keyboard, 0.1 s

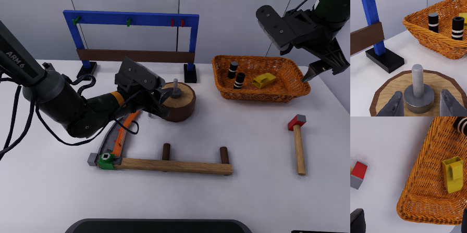R 287 241 379, 17 94 29, -33 -22 92, 79. L -19 330 382, 68 26 69, 71 -1 -70, 31. Camera 439, 2 76 65, 100 -3 0

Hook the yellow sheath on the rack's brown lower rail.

R> f6 w5 q1 x1
